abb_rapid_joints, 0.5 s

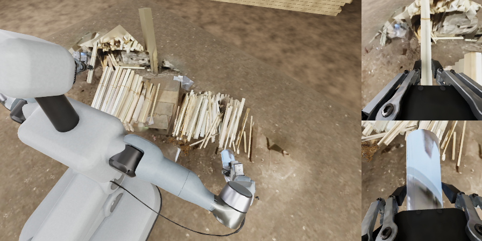R joints -60 9 -30 67 61 12 -24, 315 -594 132, 49 19 -85, 46 -88 8, 81. L joints 49 -24 -7 -80 -86 31 -33, 563 624 308, 59 36 -73, 44 -89 -8, 21. Camera -112 -439 1290, 46 21 -86, 41 -91 0
T_ROB_R: MoveAbsJ [-60.4,9.0,-30.1,66.9,61.3,12.2,-23.7], vmax, fine, tool0;
T_ROB_R: g_MoveTo 81.5;
T_ROB_L: MoveAbsJ [49.3,-24.3,-7.0,-80.4,-86.3,30.8,-32.6], vmax, fine, tool0;
T_ROB_L: g_MoveTo 21.3;

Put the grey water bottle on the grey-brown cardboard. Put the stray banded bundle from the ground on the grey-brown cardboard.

T_ROB_R: MoveAbsJ [-59.3,8.7,-29.4,70.1,62.0,9.6,-22.9], vmax, fine, tool0;
T_ROB_R: g_MoveTo 41.3;
T_ROB_L: MoveAbsJ [42.6,-23.2,-3.2,-85.9,-91.7,31.6,-40.8], vmax, fine, tool0;
T_ROB_L: g_MoveTo 0.0;
